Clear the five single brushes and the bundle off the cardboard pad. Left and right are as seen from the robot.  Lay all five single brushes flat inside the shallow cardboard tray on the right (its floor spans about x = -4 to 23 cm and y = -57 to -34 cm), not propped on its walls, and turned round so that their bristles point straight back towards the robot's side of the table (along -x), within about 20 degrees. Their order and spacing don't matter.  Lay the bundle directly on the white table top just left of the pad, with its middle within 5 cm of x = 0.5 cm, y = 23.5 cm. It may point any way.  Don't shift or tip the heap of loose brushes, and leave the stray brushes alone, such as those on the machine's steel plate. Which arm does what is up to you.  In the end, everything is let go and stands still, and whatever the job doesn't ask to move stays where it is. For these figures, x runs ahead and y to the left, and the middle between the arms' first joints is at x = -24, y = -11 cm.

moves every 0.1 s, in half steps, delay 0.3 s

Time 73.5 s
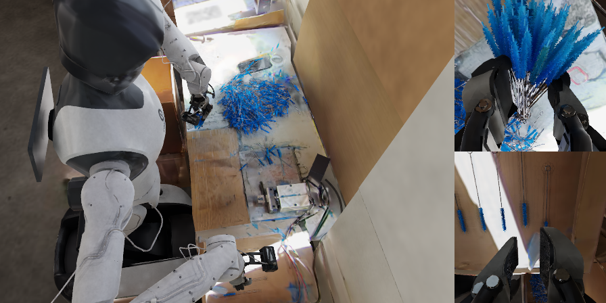C557 R514774313525597504514500401019e439687266 L472788487501600500412501547030e423679529

L492530509
L493524504
L495518504
L497514503
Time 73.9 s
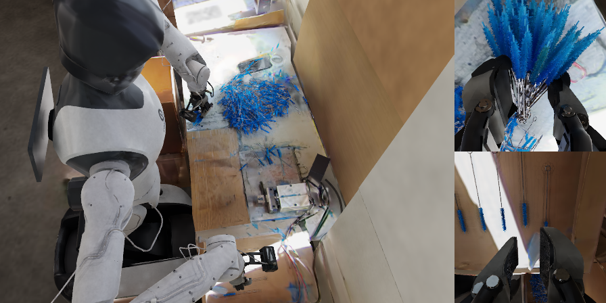C557 R514774313525597504514500401019e439687266 L470795495501600500415501553030e420680529

L497508503e516492497
L496504501e512492499
L499500504
hold
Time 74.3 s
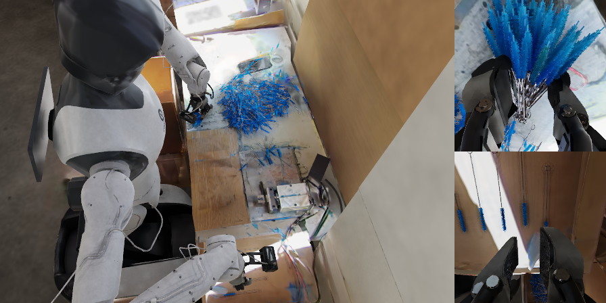C557 R514774313525597504514500401019e439687266 L470798495501600500415501553030e422680529

hold
hold
L501500502501502502536
L501500502501502502536
L500500500500500500531
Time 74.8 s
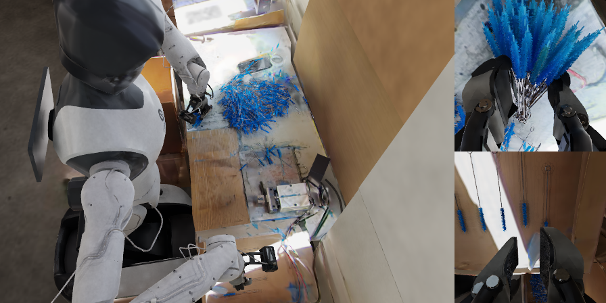C557 R514774313525597504514500401019e439687266 L469798495501600500415500553030e424679529

L498500501500500500511
L498490501
L498478501
L499458498e472484504
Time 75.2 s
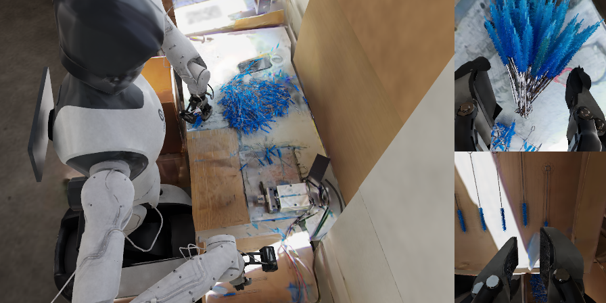C557 R514774313525597504514500401019e439687266 L470798495500600500416500554064e424679529

L501442498e459484504
L503432497
L504430499
L504440499
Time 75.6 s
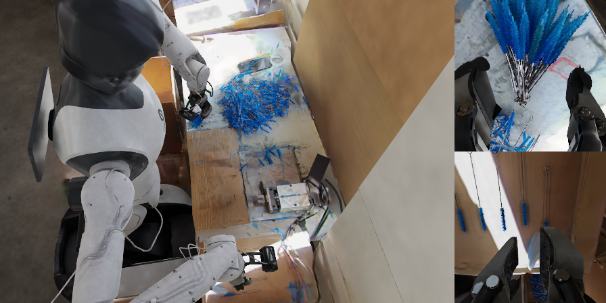C557 R514774313525597504514500401019e439687266 L469792495500600501416499554065e420677529

L502444501e498438494
L505450503e500444494
L506460505
L505480503
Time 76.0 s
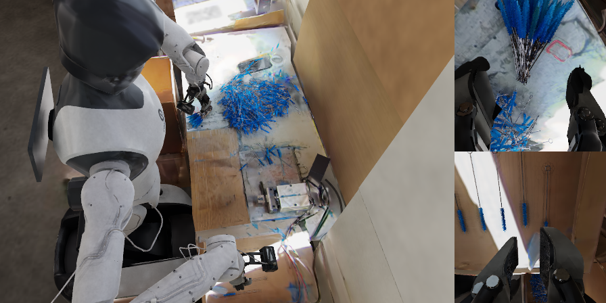C557 R514774313525597504514500401019e439687266 L469782495499600500416499554065e415673529

L500494500e505486496
Le508488498
hold
hold
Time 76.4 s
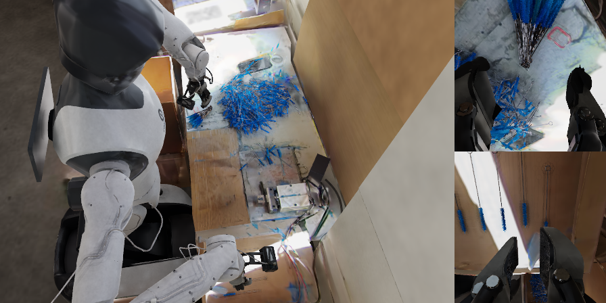C557 R514774313525597504514500401019e439687266 L470776495501600500416500554065e414666528

hold
hold
hold
hold
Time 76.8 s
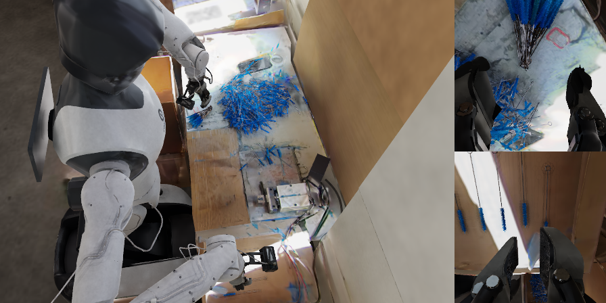C557 R514774313525597504514500401019e439687266 L469776495500600500416500554065e415665528

hold
hold
hold
hold
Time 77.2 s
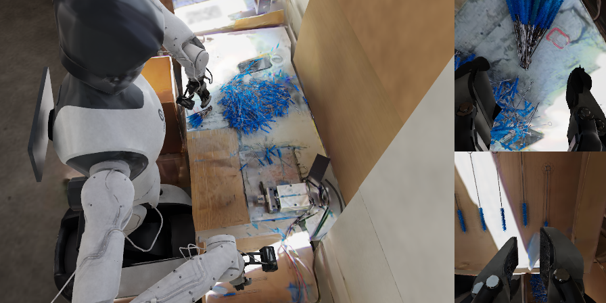C557 R514774313525597504514500401019e439687266 L469776495500600500416500554065e415665528

hold
hold
hold
hold
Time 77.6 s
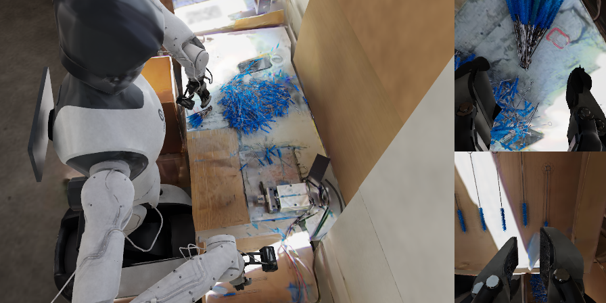C557 R514774313525597504514500401019e439687266 L469776495500600500416500554065e415665528

done
